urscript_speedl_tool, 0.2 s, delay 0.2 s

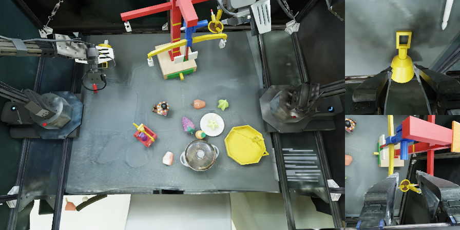R 127 416 396, -57 78 28, -28 -50 82, 27. L -316 773 514, -5 88 48, -100 0 -9, 33. Camera 828, 0 96 29, 100 0 0

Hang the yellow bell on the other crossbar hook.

speedl(in_tool([0.000, 0.000, 0.000, 0.00, 0.00, 0.00]), a=5) # right
rq_move(143) # right
speedl(in_tool([0.005, -0.005, 0.039, -0.01, -0.01, 0.02]), a=5) # left
rq_move(119) # left
